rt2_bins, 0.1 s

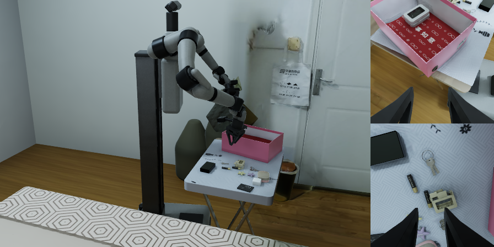R 353 -161 136, -17 11 -98, 55 84 0, 29. L 359 283 206, 22 -75 -62, -96 -28 -1, 39. Base. Camera 300 -1827 837, -10 93 -34, 99 11 0

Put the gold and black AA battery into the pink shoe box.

0 123 122 125 129 129 142 168 128 128 128 128 128 128 140 128 128 128
